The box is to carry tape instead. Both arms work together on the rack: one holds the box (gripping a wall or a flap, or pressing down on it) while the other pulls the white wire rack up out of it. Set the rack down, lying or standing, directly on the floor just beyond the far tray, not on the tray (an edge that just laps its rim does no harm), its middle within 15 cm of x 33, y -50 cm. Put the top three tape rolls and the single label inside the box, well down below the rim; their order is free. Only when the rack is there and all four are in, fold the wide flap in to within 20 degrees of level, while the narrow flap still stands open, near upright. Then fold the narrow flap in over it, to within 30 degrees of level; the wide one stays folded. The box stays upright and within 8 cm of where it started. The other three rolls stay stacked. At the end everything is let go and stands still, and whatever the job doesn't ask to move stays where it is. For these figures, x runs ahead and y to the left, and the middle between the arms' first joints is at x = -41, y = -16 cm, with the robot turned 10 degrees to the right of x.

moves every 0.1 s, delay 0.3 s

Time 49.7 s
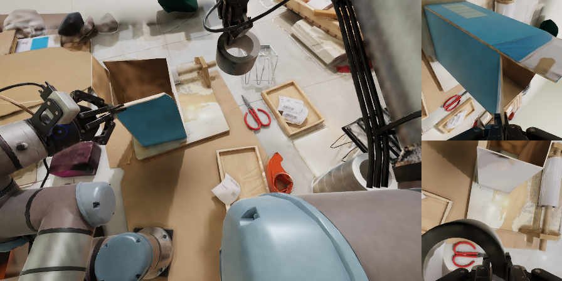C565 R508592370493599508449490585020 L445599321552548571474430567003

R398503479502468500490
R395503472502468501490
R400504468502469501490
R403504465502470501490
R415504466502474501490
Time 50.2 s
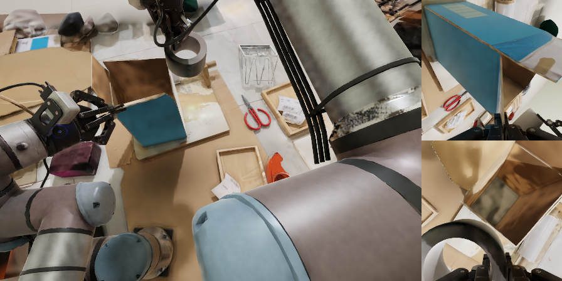C565 R471593365490599507419488558020 L445599321552548571474430567003

R435503473501480500490
R458502482501487500490
R475501490501492500490
R488501494500496500490
R494501497
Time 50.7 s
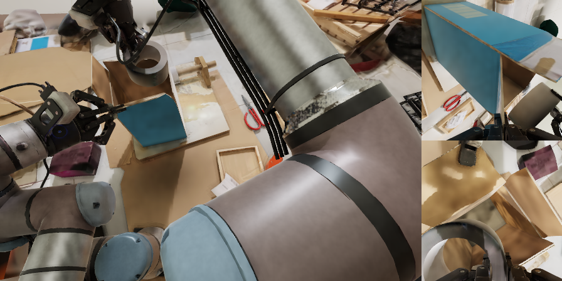C565 R443594355487599506406486531020 L445599321552548571474430567003

R498500499
hold
hold
hold
hold
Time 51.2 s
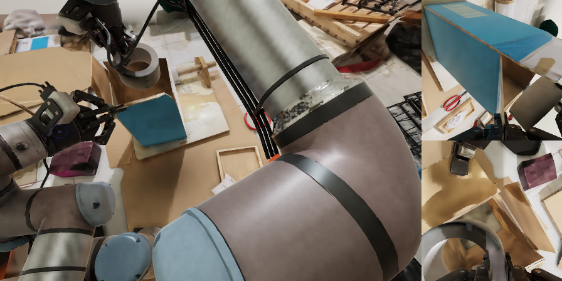C565 R440594354487599505405486528020 L445599321552548571474430567003

R499510502
R497536507
R495570510
R496605510
R498626505
R500603501
R504598496
R505577493
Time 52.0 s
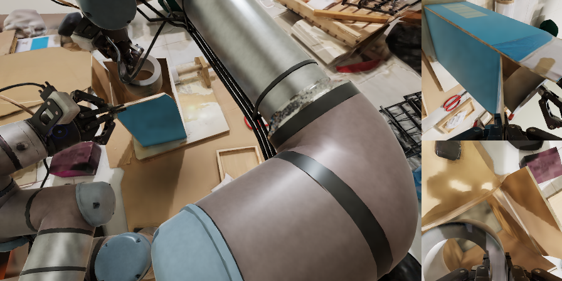C565 R438611356487599505405486528020 L445599321552548571474430567003

R505554494
R504535496
R503519497
R502510499
R502505500
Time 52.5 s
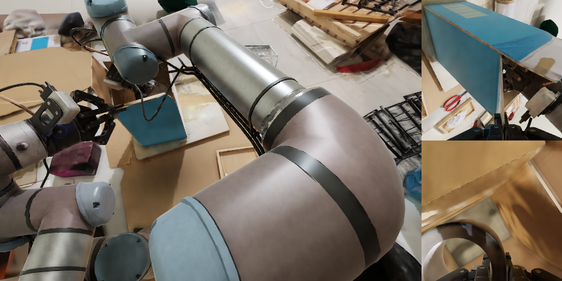C565 R439636355487599505405486528020 L445599321552548571474430567003

R501503500
R501502500
hold
hold
hold
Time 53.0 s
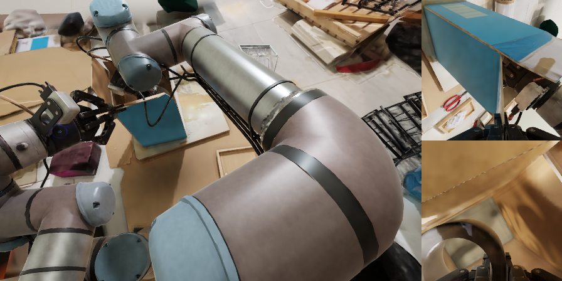C565 R439638354487599505405486528020 L445599321552548571474430567003

R500500500
R500501500
R500502500
R500503500
R500504500
R500504500
R500504500
R500503500500500500522
R500502500500500500522
R500501500500500500522
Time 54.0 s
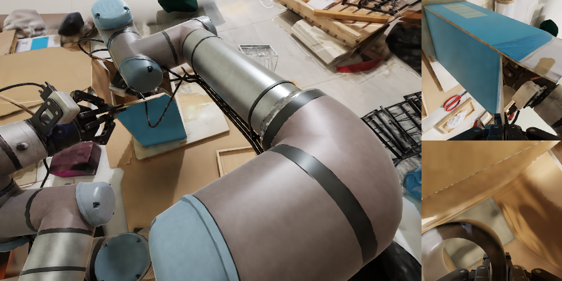C565 R439639354487599505405486528020 L445599321552548571474430567003

R500500500500500500522
R500500500500500500517
hold
hold
hold
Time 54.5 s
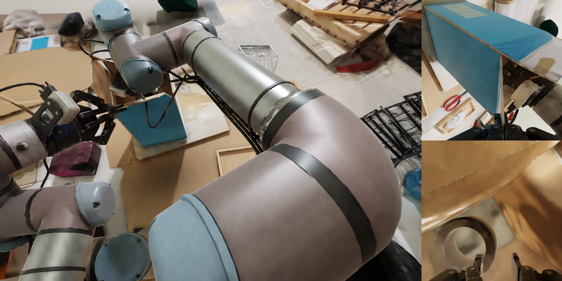C565 R439640354487599505405486528041 L445599321552548571474430567003

hold
R499489502
R498463504
R497428504
R498397502
R501382497
R503395493
